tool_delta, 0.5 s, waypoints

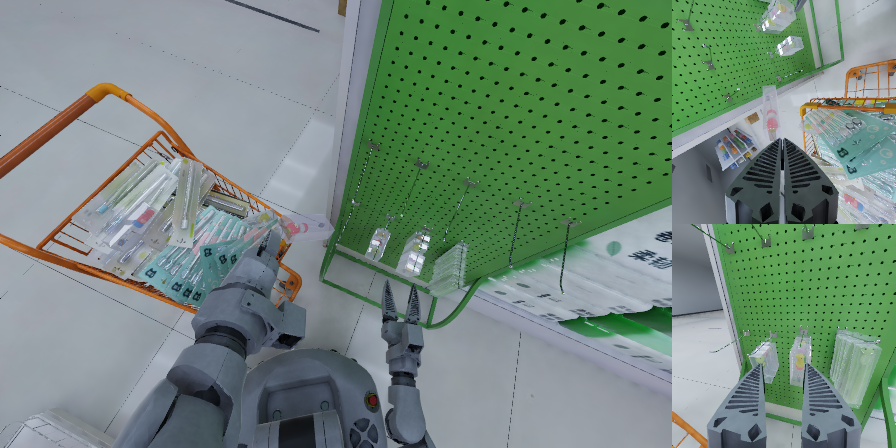R 257 801 165, 15 28 95, 99 3 -16, 73. L -85 493 196, 7 60 80, -57 68 -46, 1. Base. Camera 1431, 7 91 42, 100 -8 0

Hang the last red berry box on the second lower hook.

R596436437573484482507 L546494506510530554499
